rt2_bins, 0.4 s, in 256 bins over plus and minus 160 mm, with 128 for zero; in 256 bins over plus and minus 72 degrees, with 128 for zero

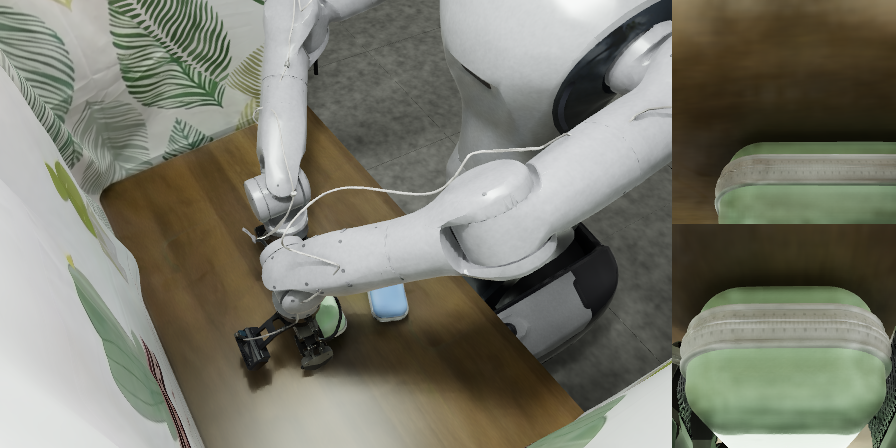R 427 -13 16, 0 27 -96, -100 3 0, 83. L 480 86 13, 1 1 -100, -3 -100 -1, 120. Camera 587 410 873, -28 -50 -82, -87 50 -1

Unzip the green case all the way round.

0 124 117 131 128 128 128 127 133 133 162 128 128 128 0
